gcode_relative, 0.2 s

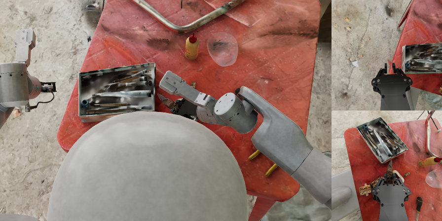R 449 3 87, 35 53 -77, 91 -40 14, 23. L 439 365 122, 41 10 -91, 24 -97 0, 19. Camera -18 -25 1108, 41 5 -91, 13 -99 0

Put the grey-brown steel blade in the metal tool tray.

T1 G91 G1 X14.5 Y24.5 Z2.3 A-0.2 B-1.4 C4.8 S0.0
T2 G91 G1 X0.0 Y0.0 Z0.0 A0.0 B0.0 C0.0 S18.4
